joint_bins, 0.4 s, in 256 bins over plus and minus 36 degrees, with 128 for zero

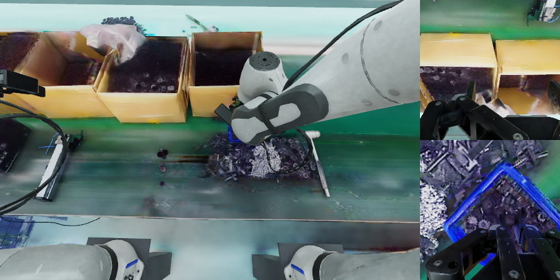R joints 10 14 13 -139 -14 159 81, 474 -95 64, 12 1 -99, 70 71 9, 14. L joints 6 -59 16 -159 7 126 15, 346 427 380, 46 0 -89, -2 100 -1, 88. Camera 67 13 713, 46 1 -89, 3 -100 0

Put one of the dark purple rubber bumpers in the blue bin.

128 125 128 127 129 126 127 80 128 128 128 128 128 128 128 255
